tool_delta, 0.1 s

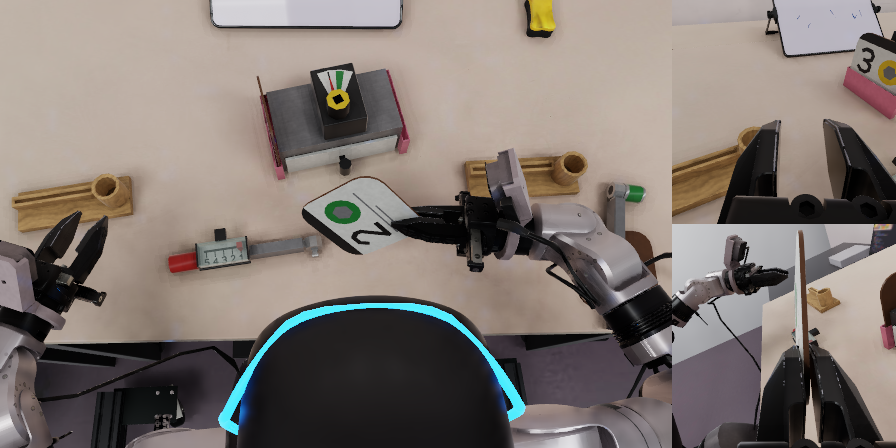R 70 525 168, -100 0 9, 9 36 93, 3. L -272 542 172, 28 21 94, 96 -2 -28, 25. Camera 671, 0 95 30, 100 0 0

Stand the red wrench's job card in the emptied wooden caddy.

R502498501501493498497 L501502507501498510501
